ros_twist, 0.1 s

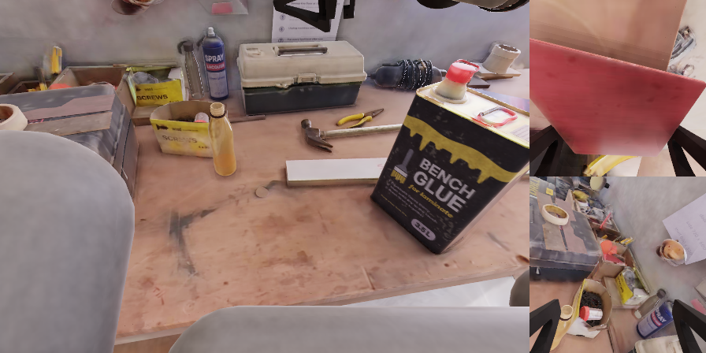R 504 30 376, 26 95 -17, 86 -15 49, 89. L 138 693 31, -4 37 -93, -99 -12 0, 82. Base. Camera 64 59 439, 70 0 -71, 0 -100 0

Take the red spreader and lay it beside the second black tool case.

right_twist: {linear: {x: 0.000, y: 0.000, z: 0.000}, angular: {x: 0.00, y: 0.00, z: 0.00}}
right_gripper: {position: 0.090}
left_twist: {linear: {x: 0.001, y: -0.006, z: -0.030}, angular: {x: -0.03, y: 0.02, z: -0.01}}
left_gripper: {position: 0.041}
cmd_vel: {linear: {x: 0.000, y: 0.000}, angular: {z: 0.00}}
